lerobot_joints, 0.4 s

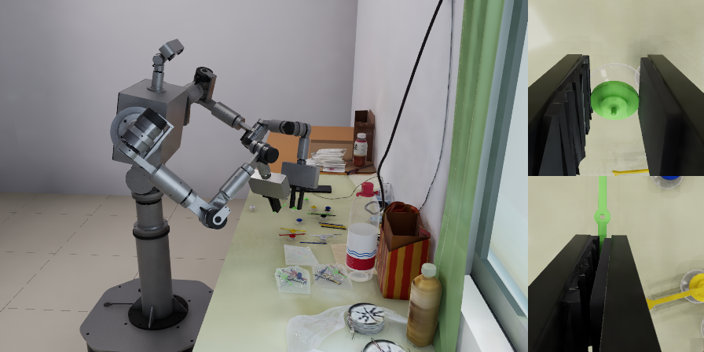R joints 152 -90 -97 -85 31 103 -19, 392 -45 86, 20 39 -90, 90 -44 1, 3. L joints 7 95 -53 -46 -55 91 -127, 461 49 57, -10 -23 -97, 93 -35 -1, 21. Camera 525 -1777 843, -10 93 -34, 99 10 0
{"right_j1.pos": 152.2, "right_j2.pos": -90.1, "right_j3.pos": -96.8, "right_j4.pos": -85.4, "right_j5.pos": 30.5, "right_j6.pos": 103.2, "right_j7.pos": -18.7, "right_grip.pos": 4, "left_j1.pos": 6.6, "left_j2.pos": 95.1, "left_j3.pos": -52.9, "left_j4.pos": -45.7, "left_j5.pos": -55.5, "left_j6.pos": 91.0, "left_j7.pos": -126.5, "left_grip.pos": 30}

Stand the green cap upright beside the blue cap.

{"right_j1.pos": 153.4, "right_j2.pos": -95.2, "right_j3.pos": -93.4, "right_j4.pos": -80.4, "right_j5.pos": 13.3, "right_j6.pos": 99.2, "right_j7.pos": -1.6, "right_grip.pos": 0, "left_j1.pos": 1.5, "left_j2.pos": 98.0, "left_j3.pos": -53.1, "left_j4.pos": -28.1, "left_j5.pos": -55.6, "left_j6.pos": 83.0, "left_j7.pos": -123.9, "left_grip.pos": 24}
